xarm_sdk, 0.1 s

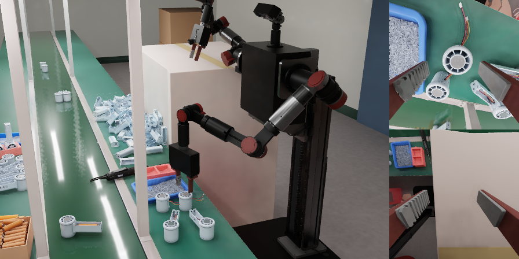R 184 -480 483, 31 0 -95, -1 -100 -1, 70. L 448 138 99, -1 0 -100, -30 95 0, 70. Camera 943 1615 903, -32 -88 -34, -94 34 0
right.set_servo_cartesian([183.6, -480.0, 482.7, -179.7, -18.0, -0.8])
right.set_gripper_position(850)
left.set_servo_cartesian([448.0, 138.1, 98.9, 179.9, -0.6, -162.4])
left.set_gripper_position(847)

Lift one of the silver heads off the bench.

right.set_servo_cartesian([183.6, -480.0, 482.6, -179.7, -18.0, -0.8])
left.set_servo_cartesian([447.8, 139.2, 92.7, 179.9, -0.5, -162.5])
left.set_gripper_position(849)
